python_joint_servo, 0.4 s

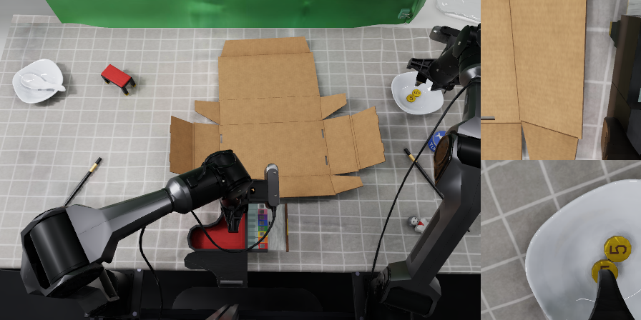R joints -17 129 -114 2 66 4, 491 -440 74, 22 -6 -97, -35 -94 -2, 33. L joints -59 97 -69 1 64 32, 178 27 85, 2 -2 -100, -100 -1 -2, 10. Camera 2 2 856, 34 2 -94, 2 -100 -2
right.servo_j([-0.302, 2.246, -1.984, 0.030, 1.149, 0.062])
right.gripper.move(0.033)
left.servo_j([-1.023, 1.699, -1.204, 0.010, 1.114, 0.565])
left.gripper.move(0.010)

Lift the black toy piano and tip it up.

right.servo_j([-0.224, 2.164, -1.909, 0.083, 1.028, 0.002])
left.servo_j([-1.023, 1.594, -1.224, 0.007, 1.125, 0.567])
left.gripper.move(0.000)
